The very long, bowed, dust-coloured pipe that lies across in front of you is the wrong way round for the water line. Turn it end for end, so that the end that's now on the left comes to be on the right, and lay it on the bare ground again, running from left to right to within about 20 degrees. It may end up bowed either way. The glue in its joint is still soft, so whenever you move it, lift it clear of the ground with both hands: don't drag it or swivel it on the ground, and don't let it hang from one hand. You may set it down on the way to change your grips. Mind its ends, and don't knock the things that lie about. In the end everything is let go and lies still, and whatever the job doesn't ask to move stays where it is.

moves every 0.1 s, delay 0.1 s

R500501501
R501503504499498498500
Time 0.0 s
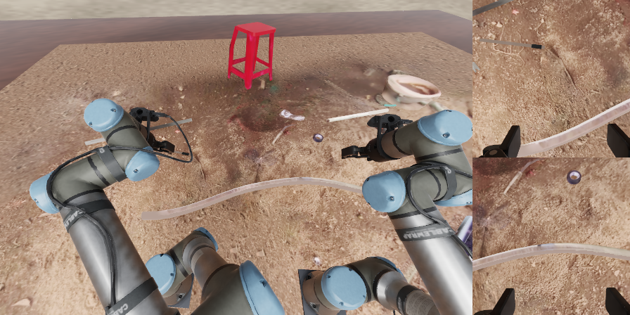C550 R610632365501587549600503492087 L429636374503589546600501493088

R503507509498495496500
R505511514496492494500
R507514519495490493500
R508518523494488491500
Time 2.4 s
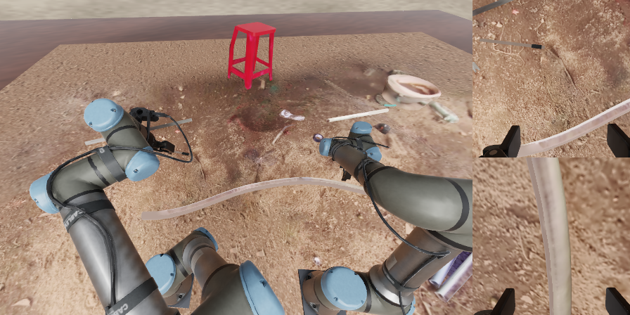C550 R648714400511599491524506597087 L429636374503589546600501493088

R506513500498496501500
R503506501
R501502501
hold
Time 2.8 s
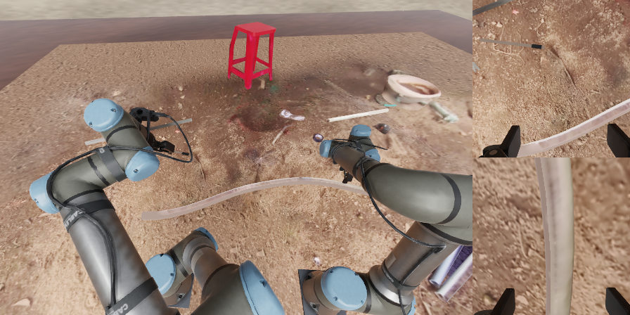C550 R650718400511599489519509598087 L429636374503589546600501493088

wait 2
L501501502
L503502508499503501500
L507505517498507502500
L512508527496512504500
L520512537496515505500
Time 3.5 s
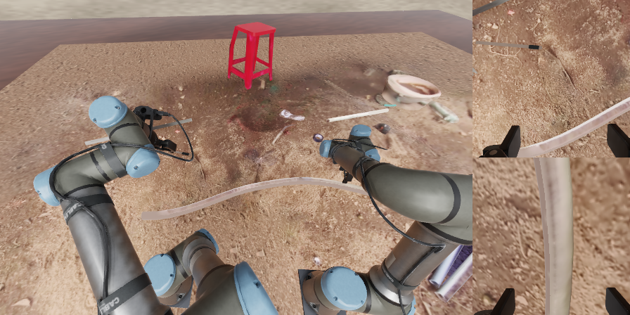C550 R650718400511599489519509598087 L431637377504590544599502487088

L529517546495518506500
L541523552495520507500
L555530557495523508500
L571538559496524509500
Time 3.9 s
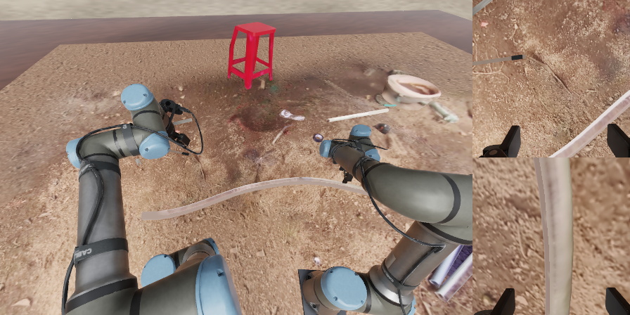C550 R650718400511599489519509598087 L442644395506593537593508464088

L587545557497526510500
L602552550497526511500
L616559540498527512500
L627565527499527512500
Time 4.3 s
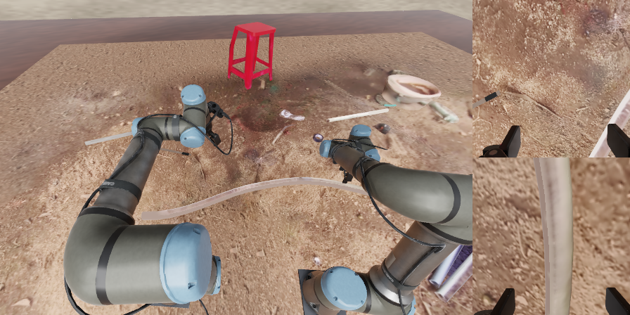C550 R650718400511599489519509598087 L475662415505595531574517435088

L634569511501527511500
L635571495502525510500
L631572480503524510500
L622570468503522509500
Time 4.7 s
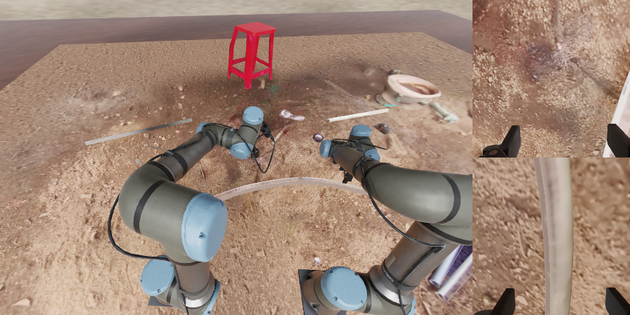C550 R650718400511599489519509598087 L530691417502595531542527414088

L609565459503520508500
L592558456503518507500
L574548458503514505500
L553536466503511504500
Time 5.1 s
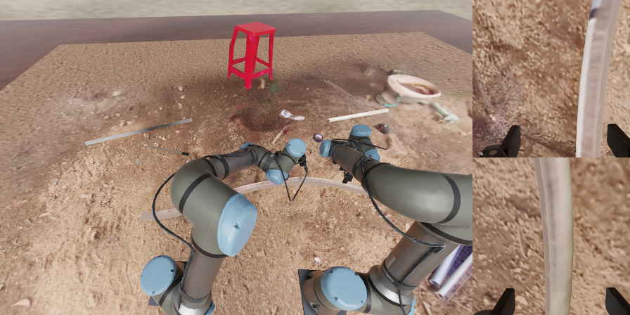C550 R650718400511599489519509598087 L563710404500594534520533408088

L532522478502506502500
L513510491501503501500
L504502499
hold
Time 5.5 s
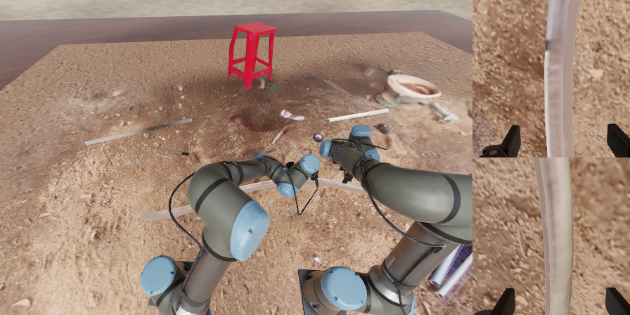C550 R650718400511599489519509598087 L574718397501593536512535407088

hold
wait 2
R502505499500500500480 L500506502500500500480
R503511499500500500480 L500511504500500500480
R504516498500500500481 L501515506500500500482
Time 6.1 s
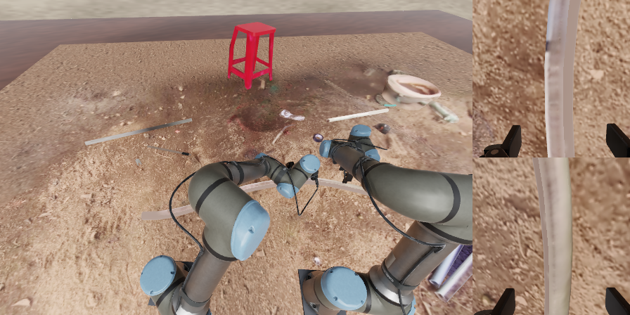C550 R650719401511599489519508598079 L574719397501593536512535407078

R503517497 L501516506
R503516497 L501515506
R503515497 L500513506
R502510498 L500509504
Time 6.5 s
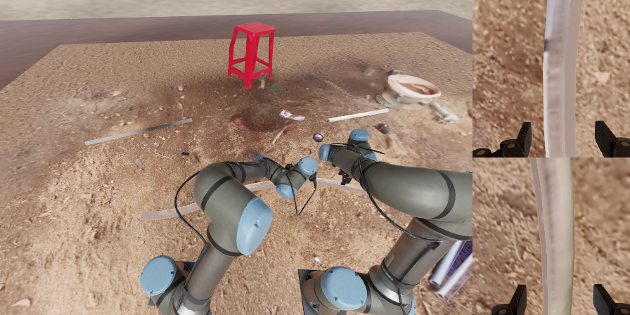C550 R652725400511599490519508598068 L574725399500593536512535407068

R502509497 L500508504
R501510498 L500509504
R502512497 L500510505
R501510498 L501509504
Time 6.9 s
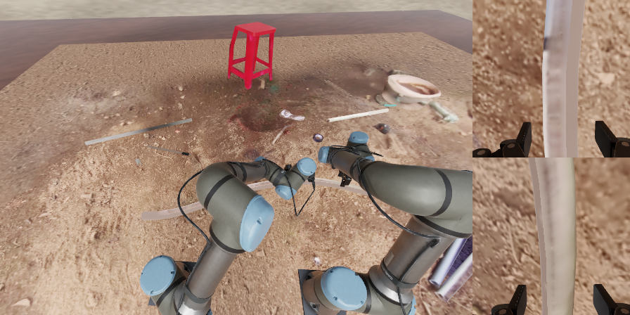C550 R652728400511599490519508598068 L574728401500593536512535407068

R502508497 L501507504
R501508498 L500507503
R501508497 L500506503
R501507498 L500506503
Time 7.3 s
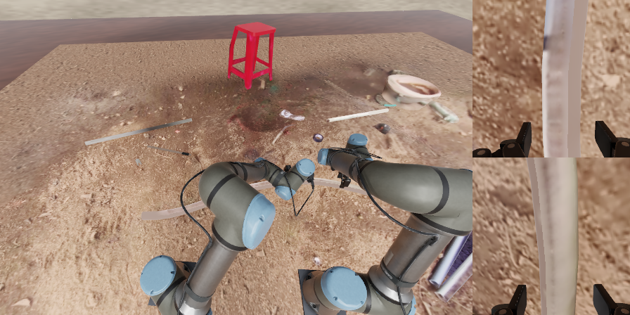C550 R652731399511599490519508598068 L574731402501593536512535407068

R501506498 L500506502
R501506498 L500505503
R501506498 L500504502
R501505498 L500504502
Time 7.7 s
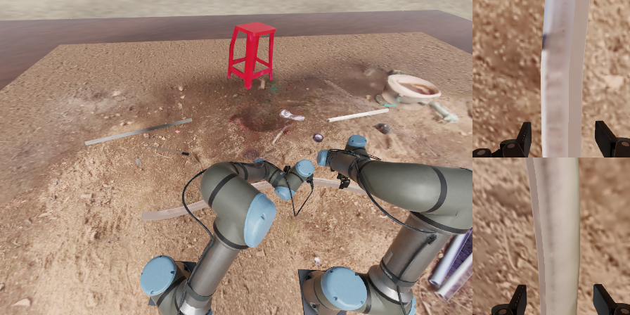C550 R652733399511599490519508598068 L574733402500593536512535407068

R501504498 L500503502
R501504498 L500503502
R501504498 L500502502
R501503498 L501502501
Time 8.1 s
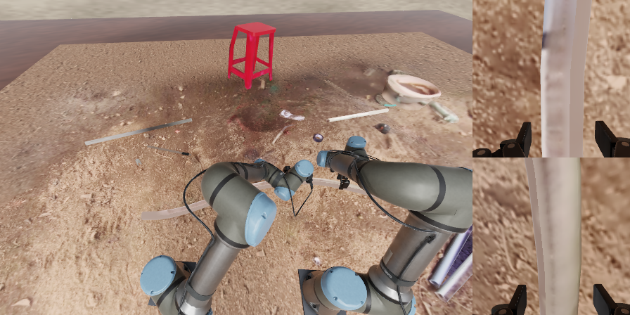C550 R653734399511599490519508598068 L574734403500593536512535407068

R501503498 L501502502
R501503498 L501502502
R501504498 L500502502
R501504498 L500502501
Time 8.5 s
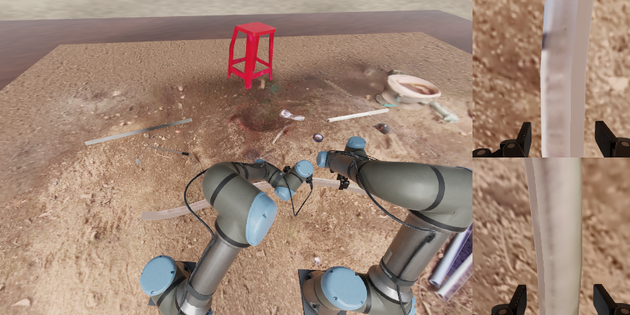C550 R653735399511599490519508598068 L574735403500593536512535407068

R501504498 L500503501
R501503498 L500503501
R501503498 L500503501
R501503498 L500502502
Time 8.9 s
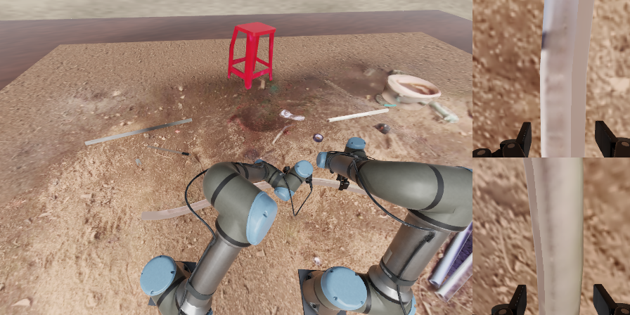C550 R653736399511599490519508598068 L574736404501593536512535407068

R501504498 L500502502
R501503498
R500502498
hold
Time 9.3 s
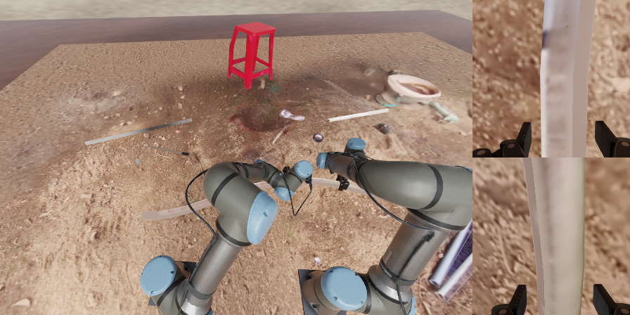C550 R653737399511599490519508598068 L574737404500593536512535407068

hold
hold
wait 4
R500499500500499499460 L500500500500500500460
R500499500500499499460 L500500500500500500460
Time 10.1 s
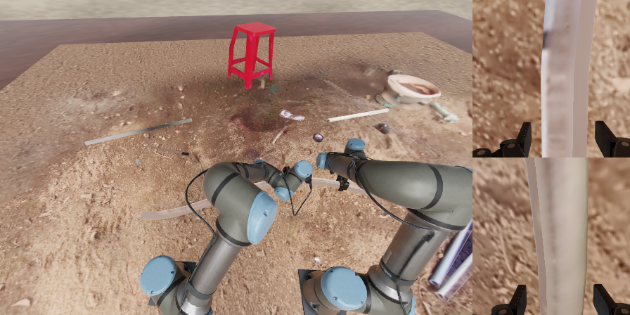C550 R653737398511599489519509598068 L574737404501593536512535407067

R500499500500500500460 L500500500500500500460
R500500500500500500460 L500500500500500500460
R500500500500500500460 L500500500500500500460
R500500501500500500460 L500500500500500500460
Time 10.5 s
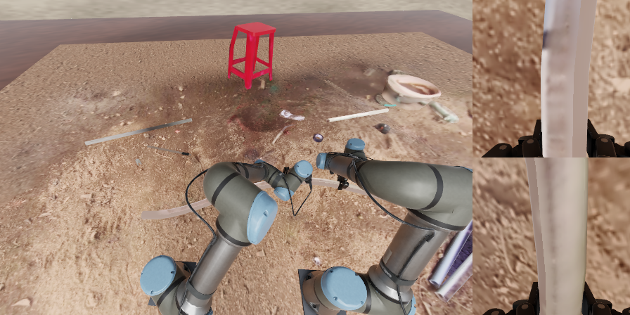C550 R653737398511599489519508598041 L574737404501593536512535407042

R500500501500500500460 L500500500500500500460
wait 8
R500496500 L500496500
R500491500 L500491500
R499481500 L499480500
R499473500 L498471501501500500490
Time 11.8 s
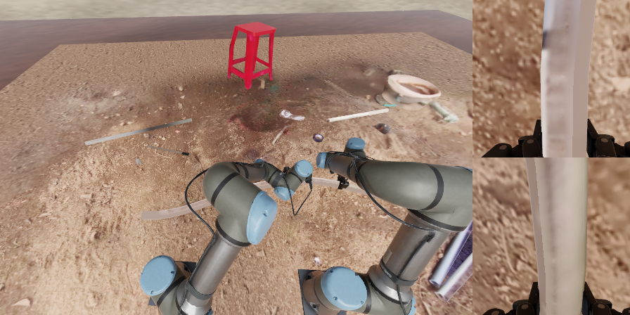C550 R653735398511599489519509598041 L574735404500594535512535407042

R496465500501501501490 L496460504502501501490
R493460500502502502490 L494453506503502502490
R489455500503504503490 L490444510503503503490
R486453500504504504490 L487440511504504503490
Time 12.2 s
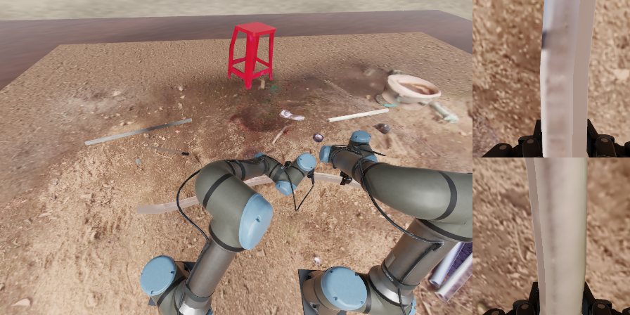C550 R651723398509599490520508598040 L572722405499593537510537408042

R482454500504505505490 L485438514504505504490
R480456499505505505490 L483439514505505505490
R477458499505506505490 L482439516505506505490
R476459499506506505490 L481440515506506505490
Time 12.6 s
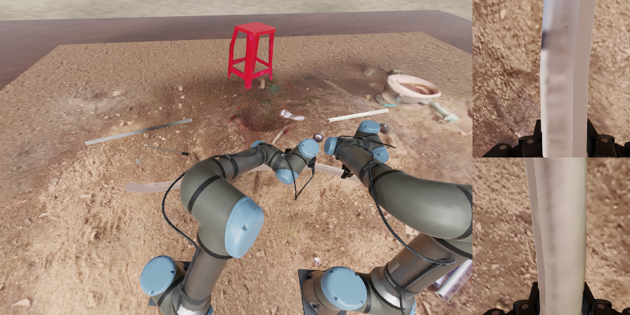C550 R645706398503600495526504596040 L567700410496591542502542409042

R474460500505507506490 L480440517506507505490
R472461500506507506490 L480440516506507505490
R470462500506507506490 L479440517506507505490
R470462499506507505490 L479441516506507505490
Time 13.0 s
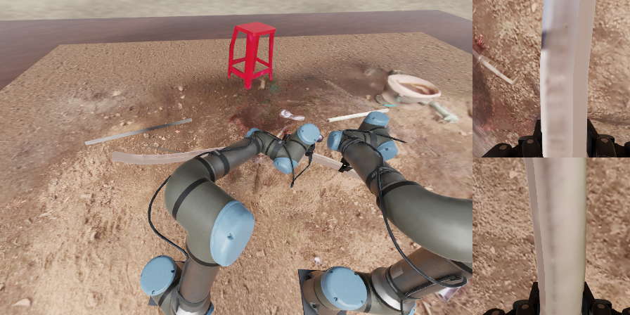C550 R635692398496600503535499594040 L559679416494587548491548413042

R468464499505507506490 L479441516507508505490
R467463499505507506490 L479440517507508505490
R466463499506508506490 L479440516507508505490
R465463499506508506490 L479441516506508505490
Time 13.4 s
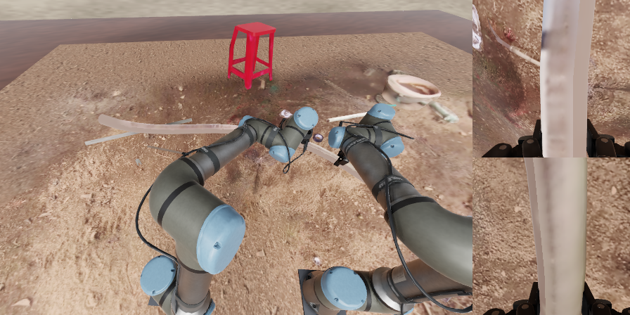C550 R624678398490599510543495590040 L551659422493583556479553418042

R464464499506508506490 L479441515506508505490
R463464499506508507490 L479442515506509506490
R462463499506509507490 L479441515506509506490
R461463500506509507490 L479441514506509506490
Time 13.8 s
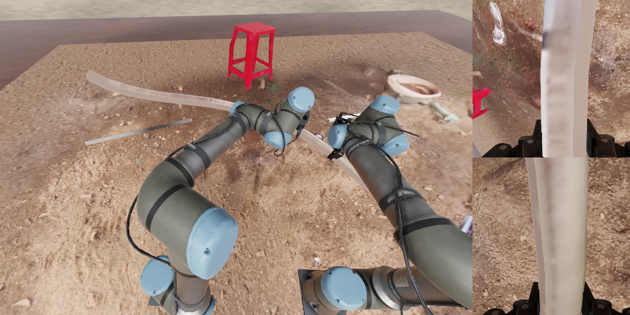C550 R610664398483596520555492583040 L542635428493577563464557426042

R460463500506510506490 L479441513506510506490
R459463499507510506490 L479440512507510506490
R457464498507510507490 L480440512507511506490
R457465498507510507490 L481441511507511506490
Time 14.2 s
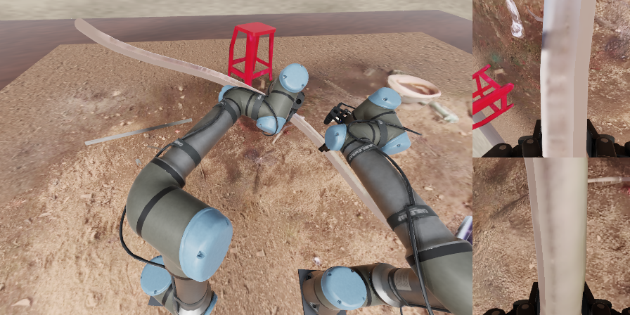C550 R595650398479593531566490575040 L534614434495571570451559436042

R455465498506511508490 L482441511506512506490
R454465498507512508490 L482440509507512507490
R452464497507512508490 L483439508507513507490
R451464497507513507490 L483439507507513507490
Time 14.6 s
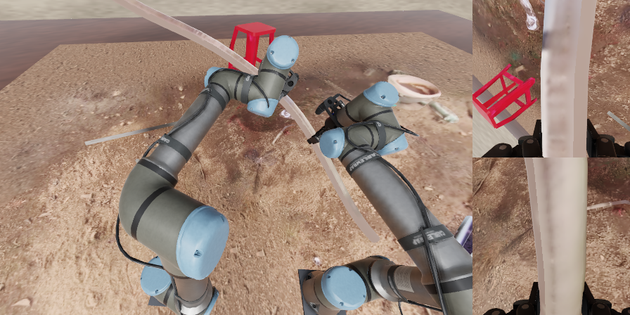C550 R581639397475588540576492565040 L528595437500566575438559448042

R450464496507513508490 L485440505507514507490
R449464495507514508490 L486441503507514507490
R449464493507514508490 L487442500507515508490
R449464492507515508490 L488444499507515508490
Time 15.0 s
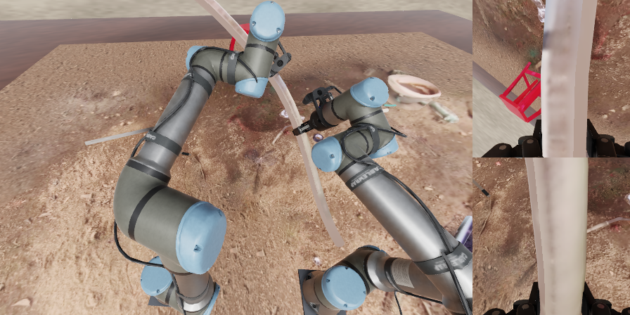C550 R562626395475582552587495550040 L522574440508560580425556465043

R454467492506514507490 L491449497506515507490
R458469492506514507490 L492454495505514506490
R466474493504512505490 L494462494504512505490
R470478493503510504490 L495469495504510504490
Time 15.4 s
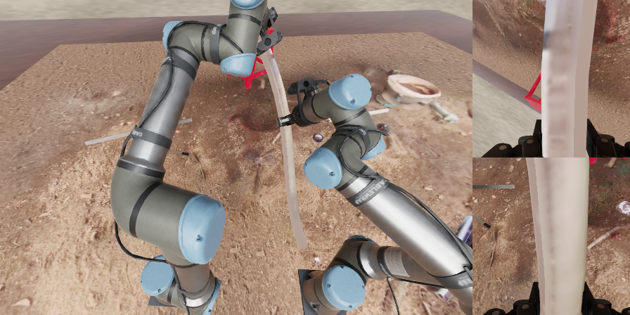C550 R545614393479575562594499533040 L519556439518555582415551484043

R479484495502507503490 L497478496503507503490
R484489496502505503490 L498484496502505502490
R492495498501503501490 L500492497500503501490
R497498498 L500496498
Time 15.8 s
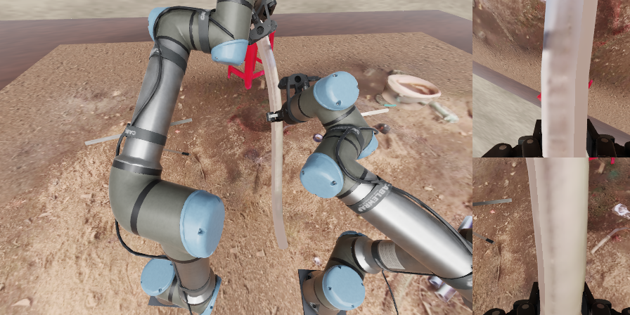C550 R538609391482573566597503524040 L518548437523553582412548493043

hold
hold
hold
R497503498500502502490 L504500498501503501490
R493504495500505503490 L507500497501505503490
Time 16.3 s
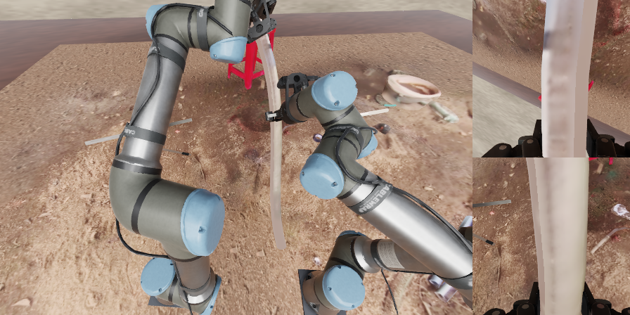C550 R537608390482573566597503523040 L518548437523554581412548494043

R489505494501507505490 L511501496501507505490
R488505493501508505490 L512500495501508505490
R487507494501509505490 L514502495501509505490
R487506493500509505490 L513502495501509505490
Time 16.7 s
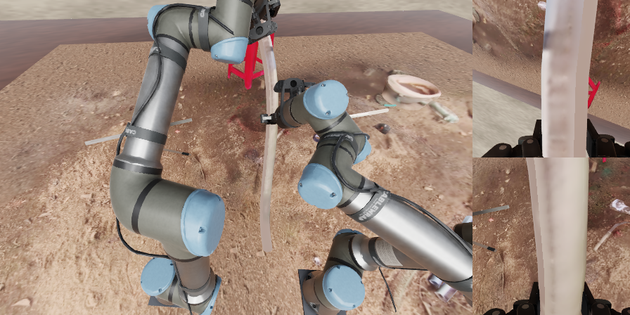C550 R533610388484571568599508515040 L522548436528554579410543502043

R487506494500509506490 L513503495501508505490
R487507495500508506490 L513504495500509506490
R486506496501509506490 L514504495500509506490
R487506497501508505490 L513504495500508506490
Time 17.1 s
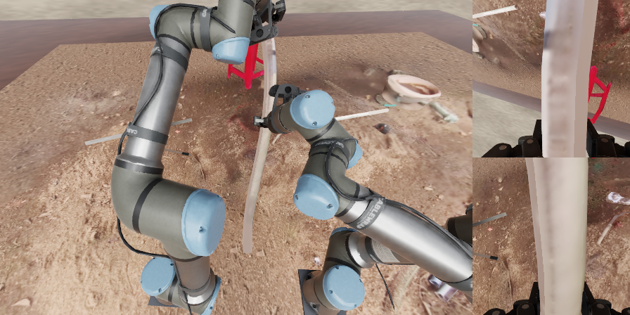C550 R528612386487570571599516502040 L527550434533556576407535514043

R487507498500508505490 L513505495501508505490
R487508498500508505490 L513506494501508505490
R486508498500509506490 L514508494501509506490
R487507498501508506490 L513506493501508506490
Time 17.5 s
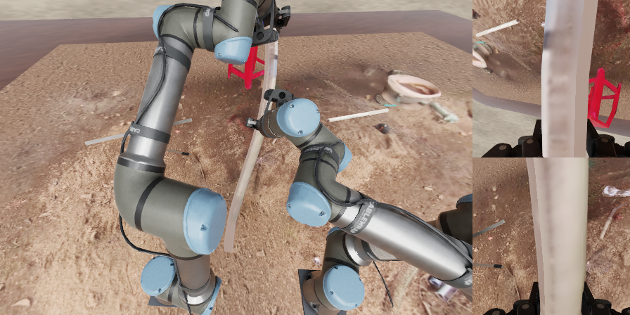C550 R523614385489569572597522493040 L531552433536558573407529523043

R488509500500508505490 L512508494500508506490
R488509500500507505490 L511509494501507505490
R488509500500507505490 L511510494501507505490
R488509500501507505490 L511510494501507505490
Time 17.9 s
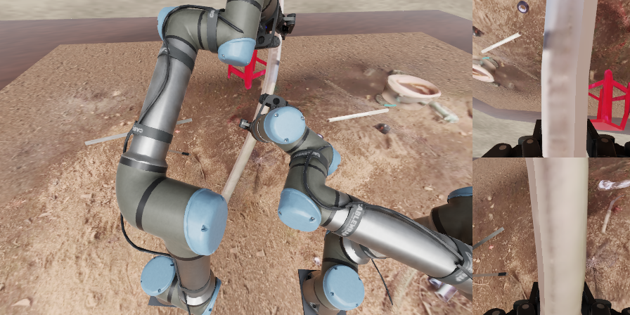C550 R519617385492568573594529484040 L536556431539561569408522532043

R490507500501506504490 L509507494500506504490
R491508500500505504490 L508509495500506504490
R491509499500505504490 L508511495500505504490
R490511500500506505490 L509512493501506505490
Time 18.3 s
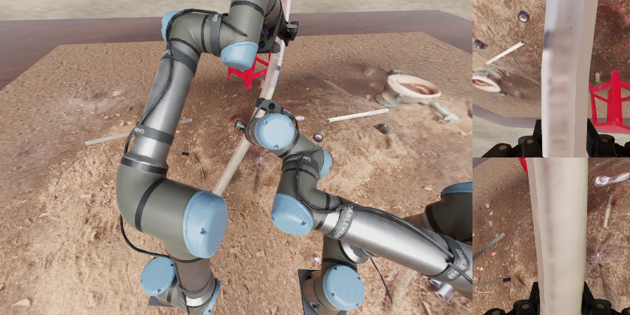C550 R515620385493567574590536476040 L539560429541563566410516540043

R490511500500506504490 L508511492501505504490
R491510500500505504490 L507510493501505504490
R492510500500505504490 L506511493500505504490
R492510499500504504490 L507512493500505504490
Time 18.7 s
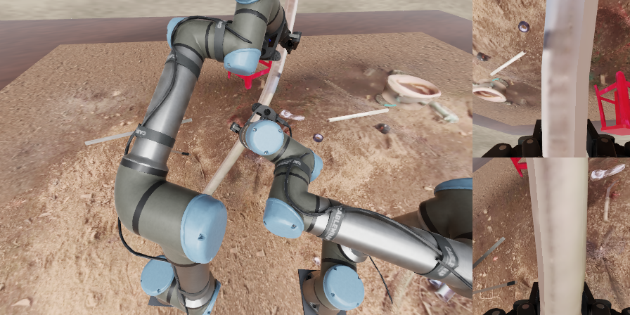C550 R511623385495566575587540471040 L542565427542565564412512545043

R492511499500504503490 L506512493500504503490
R492510499500504503490 L506512493501504503490
R492510499500504503490 L505512493501504503490
R493511499499504504490 L505512493500504504490
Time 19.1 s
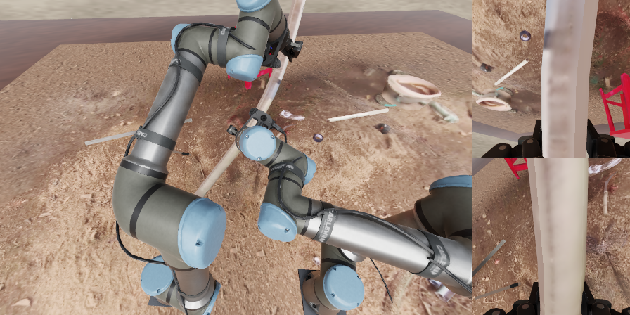C550 R508627384496566575583544466040 L544570425542567561414508550043

R494511499500504503490 L505512493500504503490
R494511499499504503490 L505512493500503503490
R493511499500503503490 L504513494500503503490
R493510499500503503490 L504512493500503503490
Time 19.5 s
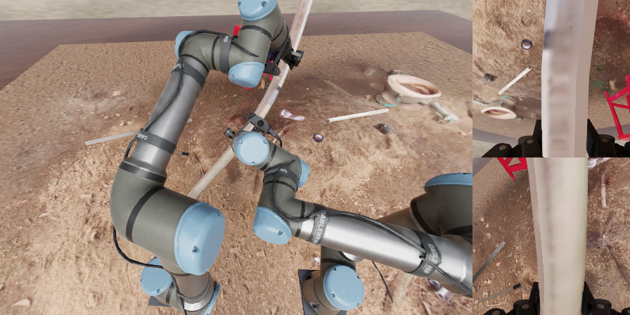C550 R506631384496567575579547462040 L546576422542569559416504554043

R493511498500503503490 L504513493500504503490
R494510498499503503490 L504512493501503503490
R495511499499503503490 L504512493500503503490
R494511498499503503490 L503512494500503503490
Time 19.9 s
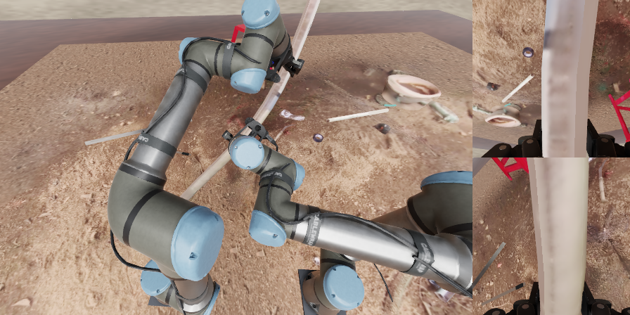C550 R503634383496567574576551458040 L548581420541571557418501558043

R494511499500503503490 L503513494500503503490
R494510498500503503490 L503513493500503503490
R495510498500503503490 L503512493500502503490
R495511498499503503490 L503512493500503503490
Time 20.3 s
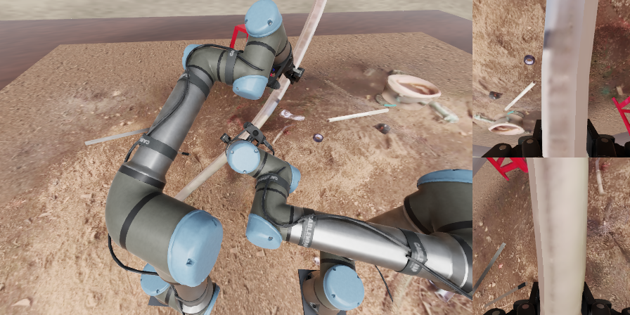C550 R502637382496567574572553456040 L549586419541573555420499561043

R495511498499502503490 L503513494500503503490
R494511498499502503490 L502512494501503502490
R495510498500502502490 L502512494500502502490
R495511498500503502490 L502513493500502502490
